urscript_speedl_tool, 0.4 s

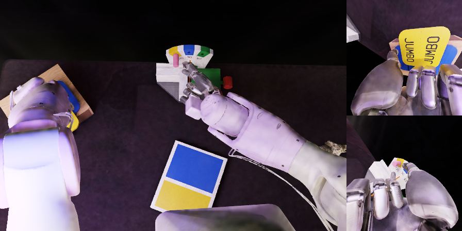R 32 921 456, -71 0 71, 0 -100 0, 34, tips -57 -73 198, -51 -112 197, -28 -77 100, -9 -79 93, 10 -87 83. L -330 954 347, 20 98 -5, -95 21 24, 84, tips -64 50 198, -63 148 199, -23 75 103, -3 77 97, 16 85 87. Camera 1050, 0 95 33, 100 0 0

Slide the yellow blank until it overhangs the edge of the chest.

speedl(in_tool([0.000, 0.000, 0.000, 0.00, 0.00, 0.00]), a=5) # right
rq_move(158) # right
set_thumb([0.000, 0.000, 0.000]) # right
set_index([0.000, 0.000, 0.000]) # right
set_middle([0.000, 0.000, 0.000]) # right
set_ring([0.000, 0.000, 0.000]) # right
set_little([0.000, 0.000, 0.000]) # right
speedl(in_tool([0.020, -0.017, -0.062, 0.41, -0.02, -0.10]), a=5) # left
rq_move(40) # left
set_thumb([0.000, 0.000, 0.000]) # left
set_index([0.000, 0.000, 0.000]) # left
set_middle([0.000, 0.000, 0.000]) # left
set_ring([0.000, 0.000, 0.000]) # left
set_little([0.000, 0.000, 0.000]) # left
